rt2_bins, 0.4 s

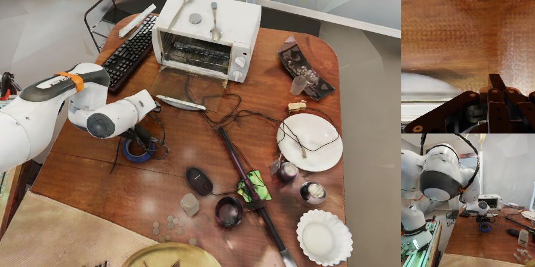R 565 195 25, 26 66 -70, -92 38 1, 0. Camera 711 -364 836, 3 45 -89, 100 -7 0

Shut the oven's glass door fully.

0 129 129 128 128 128 128 255
